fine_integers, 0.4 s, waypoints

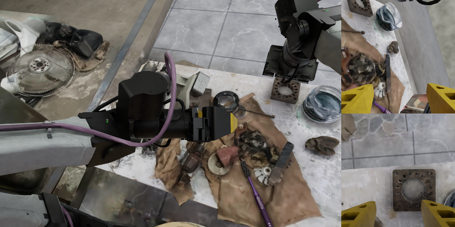R 514 -106 84, 41 0 -91, -4 -100 -1, 45. L 298 2 155, 41 -83 -38, -27 -51 82, 54. Camera 95 -23 561, 42 30 -86, 33 -93 -16
51441,-10601,8449,-30653,598,-6657,4525,29847,205,15459,20100,-232,6194,5384

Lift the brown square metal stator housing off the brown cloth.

51344,-10585,7931,-30908,678,-6568,4406,30699,-456,17079,19560,-352,6708,5370
